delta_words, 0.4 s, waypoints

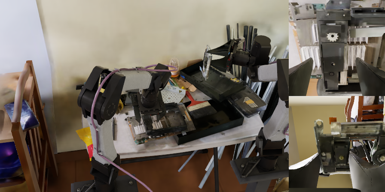R 247 684 1051, -94 -3 35, -3 100 0, 44. L 13 887 915, -8 92 38, 98 0 21, 68. Camera 967, 0 64 77, 100 0 0

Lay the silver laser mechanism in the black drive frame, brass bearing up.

R close 44 L right 3 up 60 away 9 tipaway 9 cw 1 tipright 11 open 1
